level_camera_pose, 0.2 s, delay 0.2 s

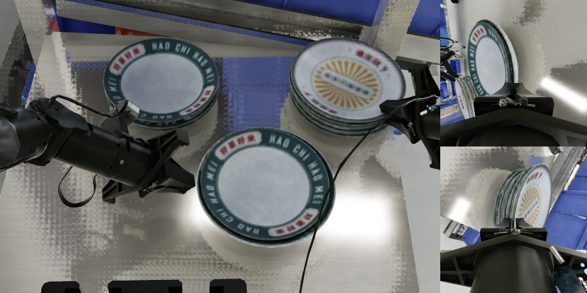R 294 690 557, -51 60 61, -36 -80 49, 7. L -26 698 427, 73 67 10, -66 74 -13, 0. Camera 762, 3 82 57, 100 -4 0
R573672389449560561464420549007 L494675357573567510434574487000

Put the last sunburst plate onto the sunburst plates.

R574673389451561562463421549000 L494673358575565511436576488000
